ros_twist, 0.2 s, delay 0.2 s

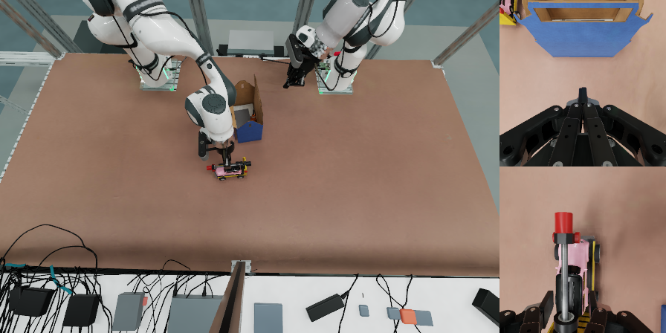R 546 -69 117, 16 1 -99, -98 -12 -16, 44. L 249 179 261, 7 -42 -91, -98 -19 1, 0. Camera 839 28 932, -32 0 -95, -2 100 1

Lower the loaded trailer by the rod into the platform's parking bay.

right_twist: {linear: {x: -0.001, y: -0.001, z: 0.000}, angular: {x: -0.02, y: 0.00, z: 0.01}}
right_gripper: {position: 0.030}
left_twist: {linear: {x: 0.000, y: 0.000, z: 0.000}, angular: {x: 0.00, y: 0.00, z: 0.00}}
left_gripper: {position: 0.000}
